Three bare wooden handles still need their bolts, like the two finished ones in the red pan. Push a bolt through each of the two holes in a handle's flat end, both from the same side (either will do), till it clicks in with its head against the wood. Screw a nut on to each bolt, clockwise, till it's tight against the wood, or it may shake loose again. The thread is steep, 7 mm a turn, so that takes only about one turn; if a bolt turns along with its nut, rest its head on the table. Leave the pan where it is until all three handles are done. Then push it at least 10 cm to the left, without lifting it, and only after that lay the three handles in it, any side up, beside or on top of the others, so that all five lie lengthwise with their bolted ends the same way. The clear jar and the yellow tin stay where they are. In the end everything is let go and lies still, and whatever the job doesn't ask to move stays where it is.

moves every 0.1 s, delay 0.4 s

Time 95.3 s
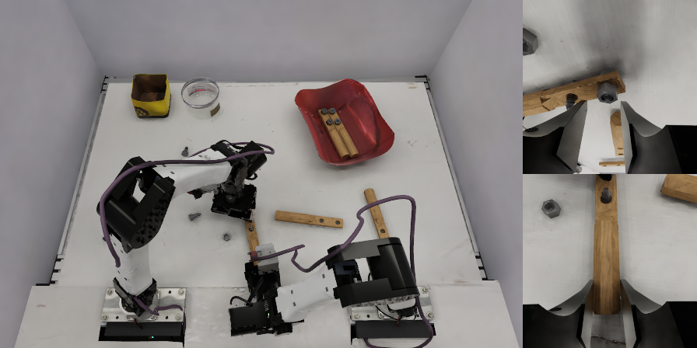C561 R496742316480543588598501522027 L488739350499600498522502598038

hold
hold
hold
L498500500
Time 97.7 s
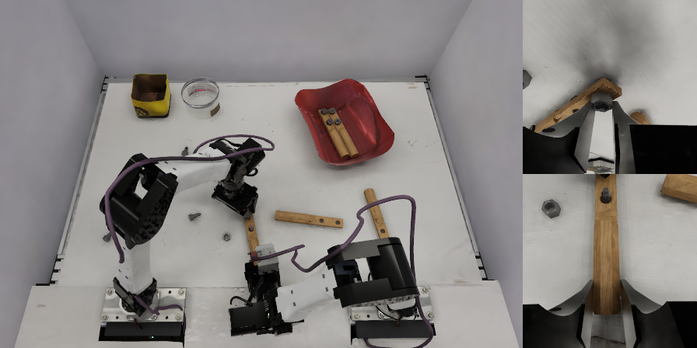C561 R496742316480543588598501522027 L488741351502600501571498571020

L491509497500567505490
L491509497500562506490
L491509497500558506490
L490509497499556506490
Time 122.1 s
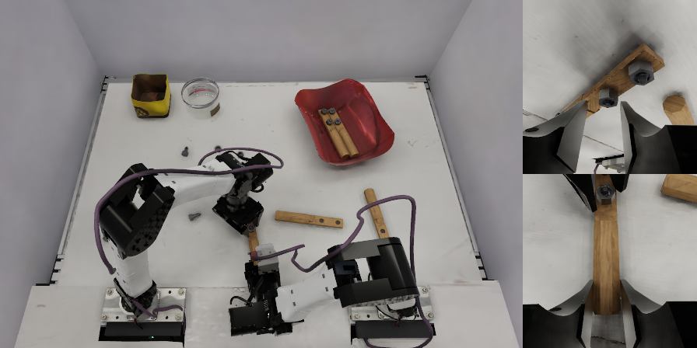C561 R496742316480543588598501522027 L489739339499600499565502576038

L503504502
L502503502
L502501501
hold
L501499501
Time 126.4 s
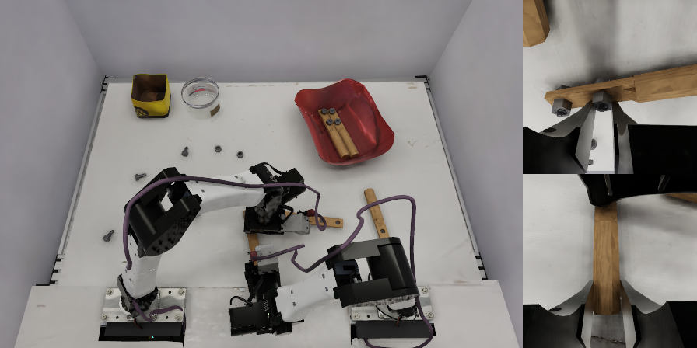C561 R496742316480543588598501522027 L491741339502600500481500402020

hold
hold
L501500501501499499517
L501500501501499499517
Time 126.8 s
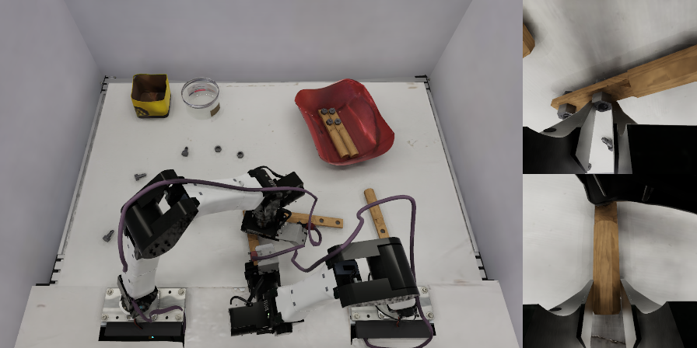C561 R496742316480543588598501522027 L491741339502600500469500405019

L501500501501499499516
hold
hold
hold
L498500499
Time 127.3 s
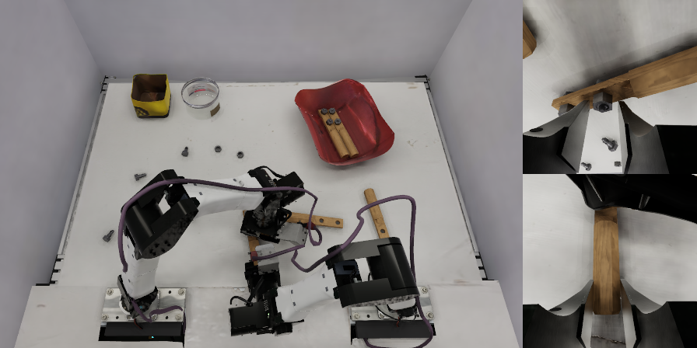C561 R496742316480543588598501522027 L491741339502600500469501405035

L498486499
L498471499
L490463500500498498508
L484456503501495494508
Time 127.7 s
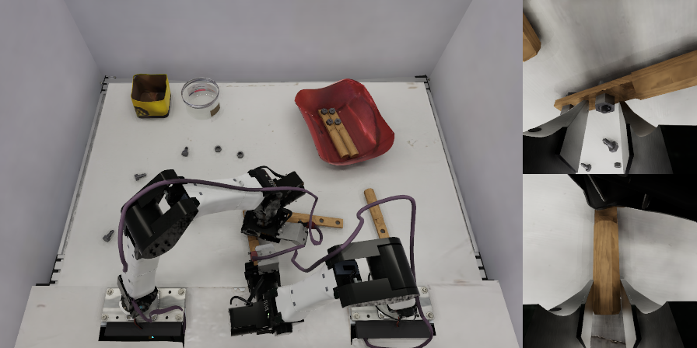C561 R496742316480543588598501522027 L492741340503600501470501405035

L474467505501490489506
L466482504500486485500
R498488500 L462500500498484484500
R496476501 L468506502499483481500
R484475503500502498490 L477505506501483477500
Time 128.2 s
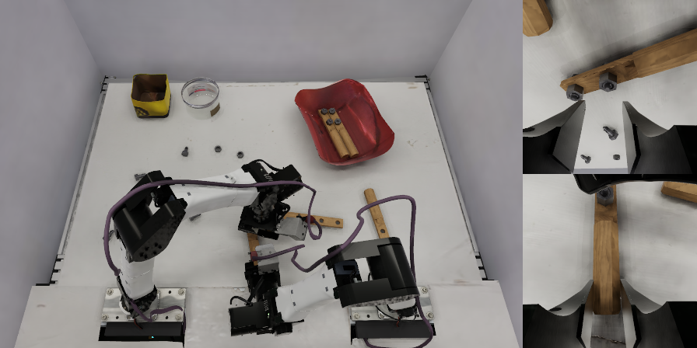C561 R496742316480543588598501522027 L487730342509599504477507403042

R472475505500504499490 L482502509503483475500
R459476508501506501490 L483501510503483474500
R455480511504507502490 L484501511503484475500
R457481513506508502490 L483502511503485475500
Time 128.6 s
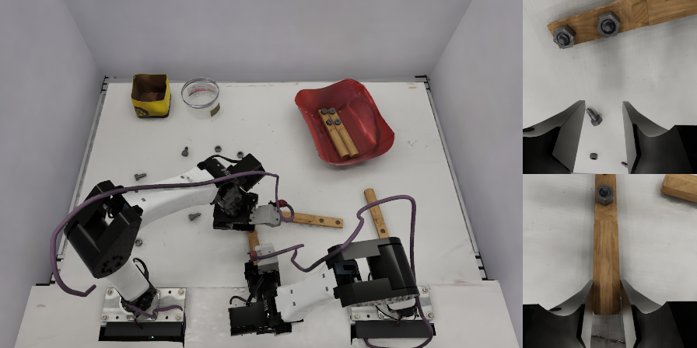C561 R497742315482545587598498521027 L473732342519598505495507400042

R458480514507508502490 L483502511504485475500
R464484513507506502490 L483501510504486474500
R470488512507504502490 L484499511505487475500
R482487510507502502490 L494497510504492480500
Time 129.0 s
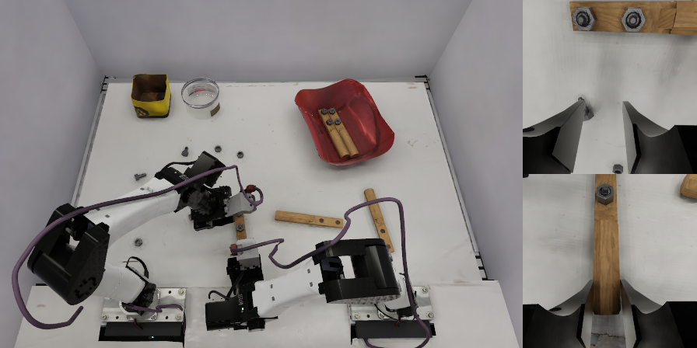C561 R485741316489550586599498514027 L462733344536592515519508402042

R487490509507501503490 L497497509505495482500
R489492508507500504490 L499497507505497483500
R489494507507500504490 L496498506504496483500
R489496507507500504490 L496497506505497486500
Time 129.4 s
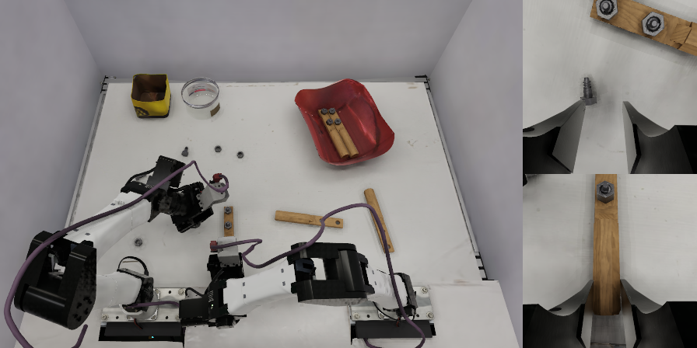C561 R477742318495550587600497508027 L452735347548584526541505409042

R489496507507500503490 L502499506505501489500
R489496507507499503490 L506501504505503492500
R490496507507499503490 L506503503504504493500
R491496507507499503490 L505505503504503494500
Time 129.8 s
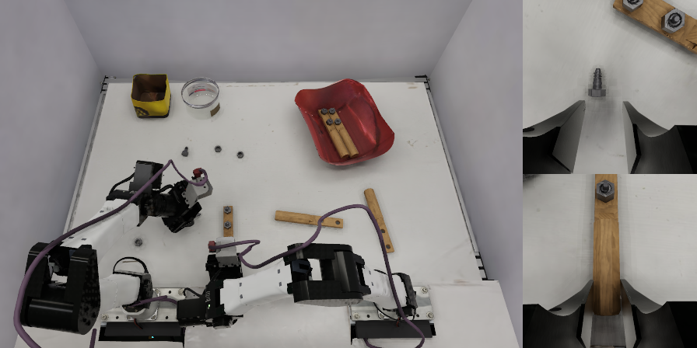C561 R477742318495549587600497507027 L448736348555577533551501414042

R491496507506499503490 L504507502503503494500
R491496507506499503490 L504508502503503495500
R491496507507499503490 L505505502503504495500
R491496508507499503490 L506502502503504496500
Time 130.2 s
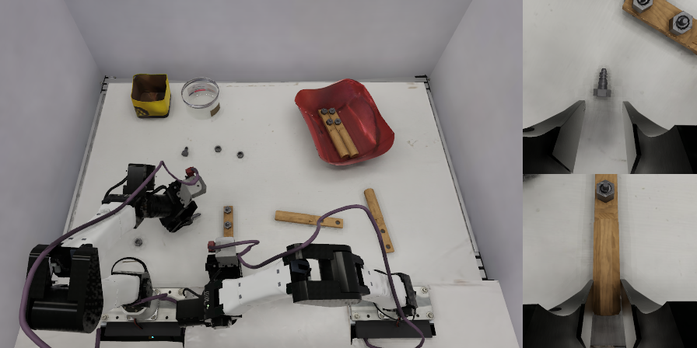C561 R477742318496549587600496507027 L448737349557574535552501415042

R491496507506499503490 L507499502503504496500
R491496507506499503490 L507499501502504496500
R491496508507499503490 L507500500502504496500
R491496507507499503490 L507500499502504496500
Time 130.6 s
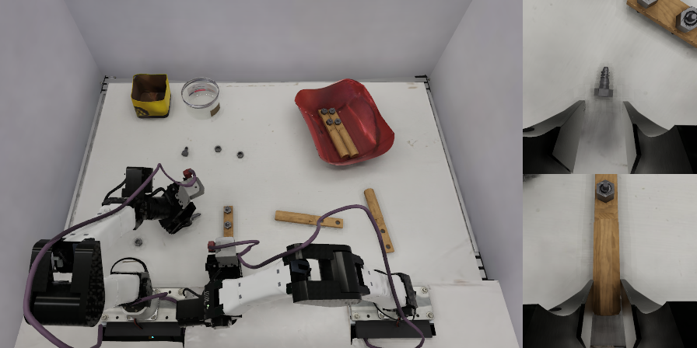C561 R477742318496549587600496507027 L447739349558573536553500415042

R491496507506499503490 L505500499501504497500
R491495507506499503490 L504500499501503498500
R491496507506499503490
R490496507506499503490
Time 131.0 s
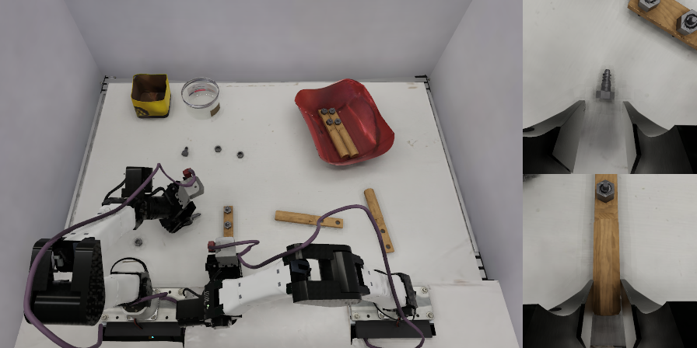C561 R477742318496549587600496507027 L448739350559572536552500414042

R491496507507499503490
R491496507506499503490
R491495507506499503490
R491496507506499503521
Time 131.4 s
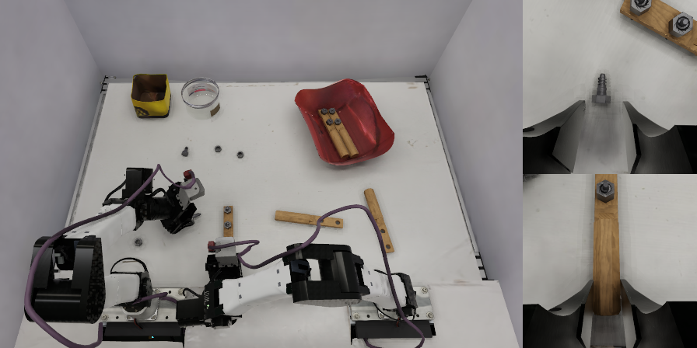C561 R477742318496549587600496507027 L449739350562570535549500413042

R491496507506499503521
R491496507506499503520
R491492507506499503500
R493492507506499503500
R494492506505499502500
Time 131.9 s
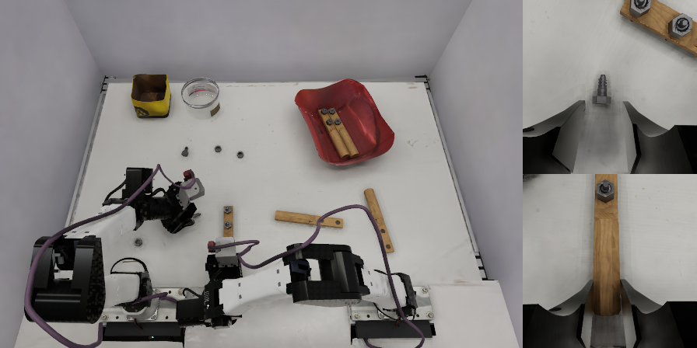C561 R476743318495549587600497507045 L449739350562570535549500413042

R496492505505499501500
R501477503504499500500
R505464500504499499500
R512454500502498499500
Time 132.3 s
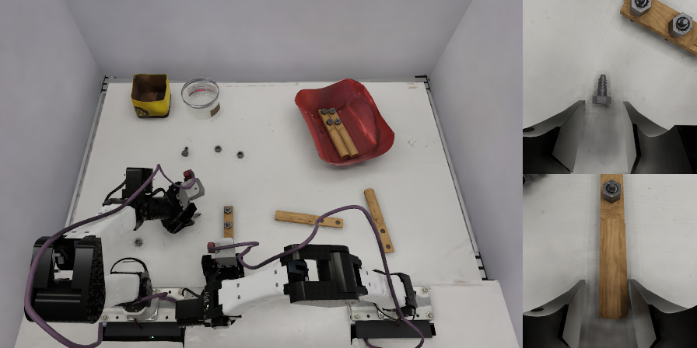C561 R474744319494548588600500507047 L449739350562570535549500413042

R517444501500497499500
R524447506496491498500
R531458510492486494500
R535477513488481491500
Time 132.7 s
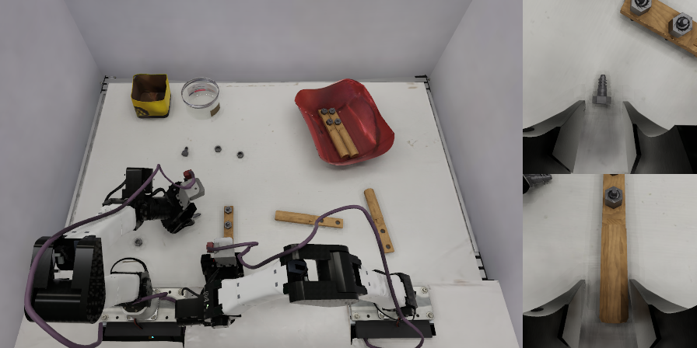C561 R476742319495546589600497507047 L449739350562570535549500413042

R529489512485478490500
R523495509483475491500
R520495505482473492500
R518494505482473493500
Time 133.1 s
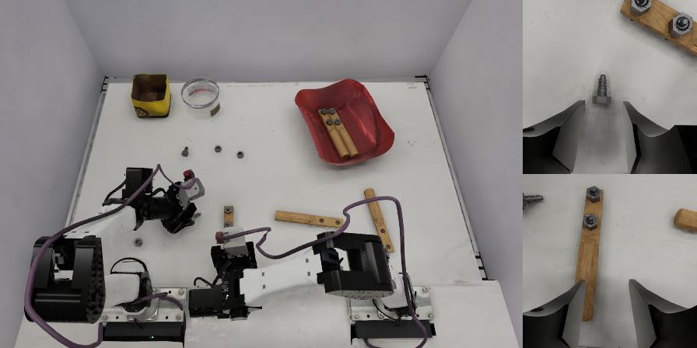C561 R487730323491548587598490516047 L449739350562570535549500413042

R518494505482472493500
R519495504482471493500
R520496503482470493500
R522497502482470493500
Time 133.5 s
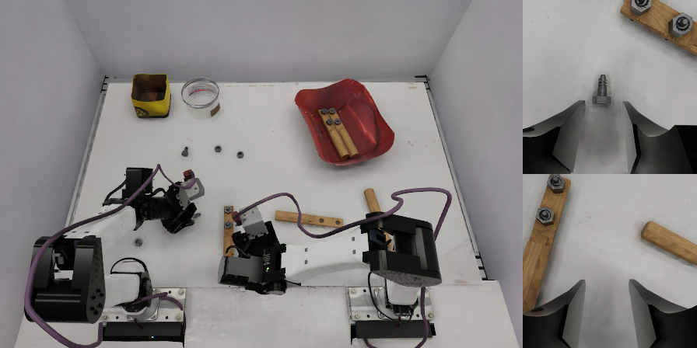C561 R500730330485562577592480534047 L449739350562570535549500413042

R521496502482470493500
R522497502482469493500
R525498500481469492500
R528500499481468491500
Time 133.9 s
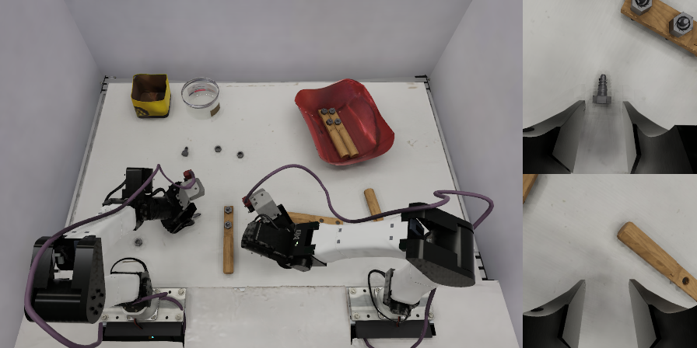C561 R510730335480575562581477554047 L449739350562570535549500413042

R529499497481468491500
R527497498481468492500
R524493501482469494500
R521490504483469495500
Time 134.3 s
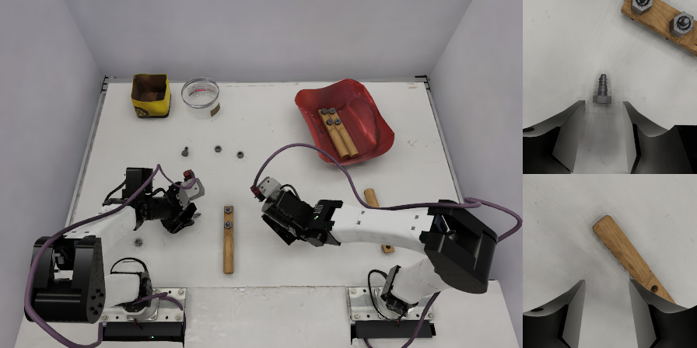C561 R521731341478586546566479572047 L449739350562570535549501413042

R519491505483470496500
R511494499486475498500
R509494497487478499500
R507493497488480500500
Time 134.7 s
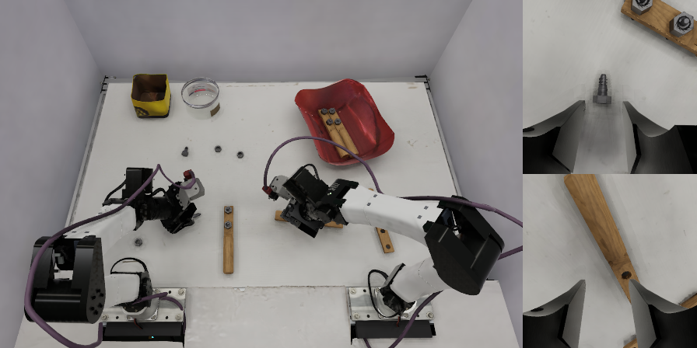C561 R533732344483595527546484587047 L449739350562570535549501413042

R505492500489482500500
R504492501490485501500
R500496498492488503500
R496498496493491504500
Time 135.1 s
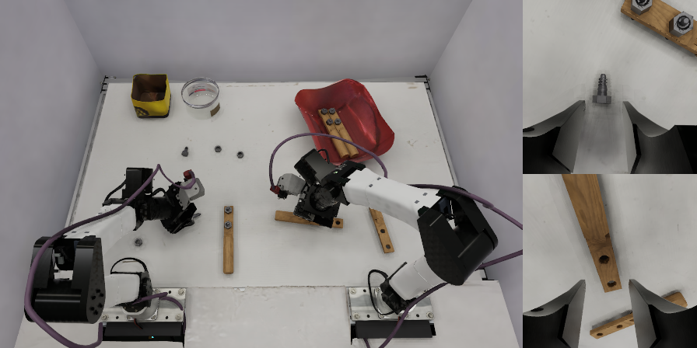C561 R541733346488599512528492596047 L449739350562570535549500413042

R493500496495493505500
R492502496495495506500
R492502497496496506500
R492503497496497506500
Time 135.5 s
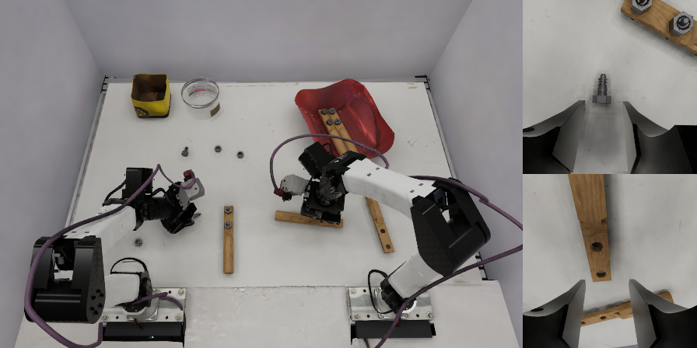C561 R545733348492600505518496598047 L449739350562570535549500413042

R490502496496497506500
R489501496496498507500
R489499495497498507500
R488498495497499507500
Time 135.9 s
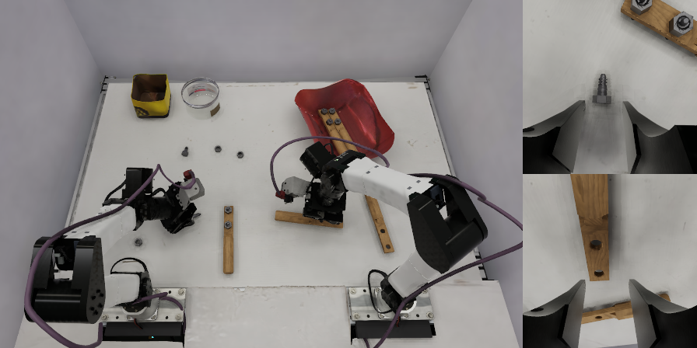C561 R546734348493600503514498599047 L449739349562570535549500413042

R488498495497499507500
R488498495497499507500
R489498495498499507500
R491498497498499505500
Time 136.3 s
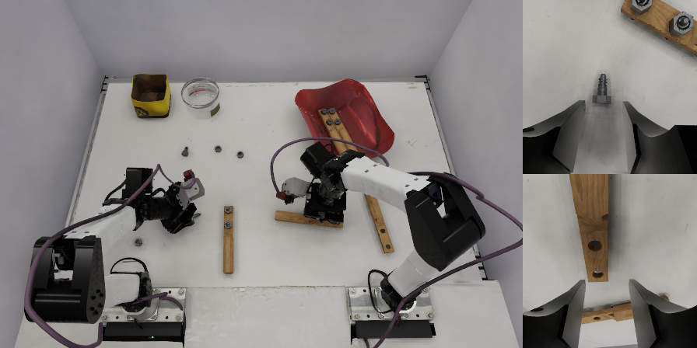C561 R546735349494600502513499599047 L449739349562570535549500413042

R493497498499500504500
R496497499
R498497501
R499497501
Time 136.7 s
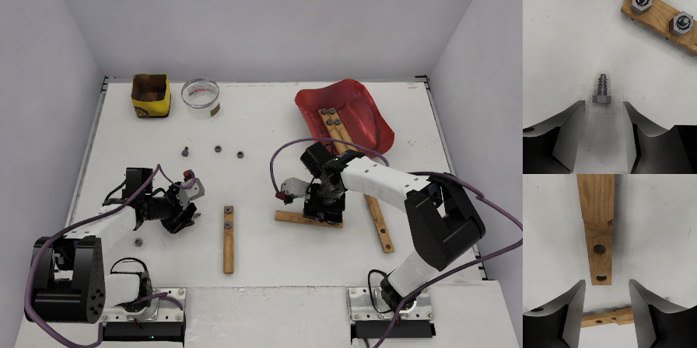C561 R545736348490599500513502599047 L449739349562570535549500413042

R500497502
R500497502
R500497502
R500497502
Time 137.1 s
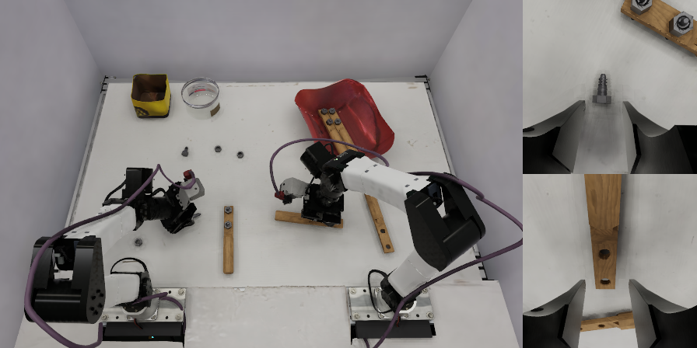C561 R544736347488599498513503599047 L449739349562570535549500413042

R500498501
R500499501
R501499501
hold
hold
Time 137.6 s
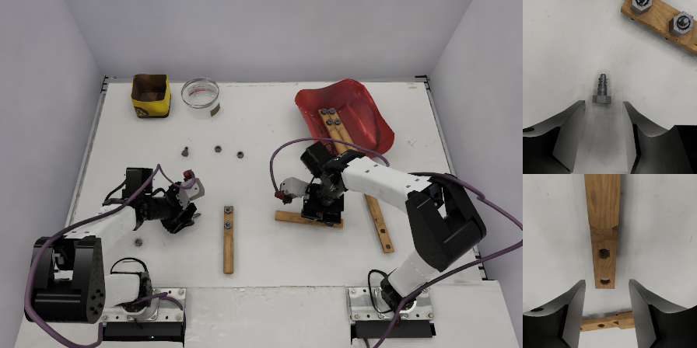C561 R543735347487599499513503599047 L449739349562570535549500413042

R499505499 L499505501499503501500
R499510496501501499500 L498510503499506501500
R499514497 L498513503499506501500
R501517496 L499512504500505500500
R502520494 L501506508503504499500
R503518493 L502501510505503499500
R503518493498500498500 L502499509504502498500
